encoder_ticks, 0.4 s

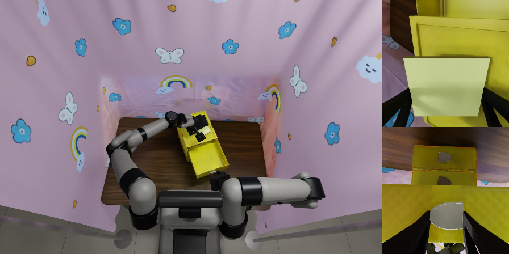R joints -62 74 -130 -126 -135 28 -42, 232 -130 193, 75 29 -59, -35 94 0, 36. L joints -58 29 -65 -91 -31 -18 -48, 479 -67 251, 18 -47 -87, -29 82 -50, 76. Camera -118 -2 1292, 50 0 -86, 0 -100 0
1342,2888,573,613,517,2369,1571,36,1393,2382,1311,1013,1695,1842,1499,76

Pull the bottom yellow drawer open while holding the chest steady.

1342,2819,668,624,618,2314,1574,29,1396,2378,1311,1020,1694,1835,1501,71
